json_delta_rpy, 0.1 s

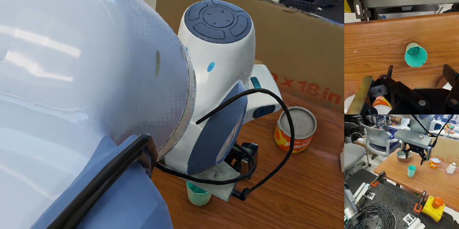R 456 7 112, 0 -1 -100, 0 100 -1, 88. Camera 107 -126 900, 44 24 -86, 48 -88 0

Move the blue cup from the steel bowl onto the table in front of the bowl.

{"arm": {"position": {"x": -0.3, "y": 0.3, "z": -0.9}, "grip": 1.00}}
